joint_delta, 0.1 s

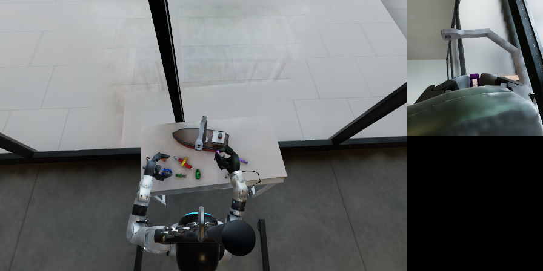R joints -17 -2 -17 -13 34 39 4, 342 -91 226, 31 73 61, 95 -28 -14, 13, tips -28 76 130, -23 90 127, -57 44 58. L joints -8 39 -3 -8 -17 20 -3, 311 141 151, 20 -96 -18, 98 18 12, 72, tips 29 35 122, 29 118 128, 50 34 46. Camera 26 -8 1100, 42 -2 -91, -2 -100 1

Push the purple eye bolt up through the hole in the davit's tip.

R510508501506545489488487i500501500 L483498497473477561499496
